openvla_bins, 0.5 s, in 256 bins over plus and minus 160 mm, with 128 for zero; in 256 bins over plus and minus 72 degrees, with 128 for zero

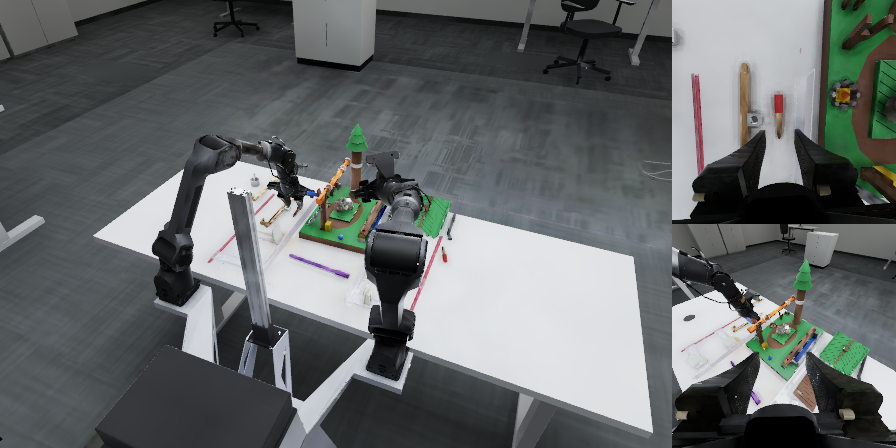R 99 -95 1157, -26 -9 96, 95 -21 24, 59. L -140 -68 1498, 9 62 78, 94 21 -27, 36. Camera 926, -1 -78 -62

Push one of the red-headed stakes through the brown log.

128 128 128 128 128 128 152 130 138 140 128 128 128 91
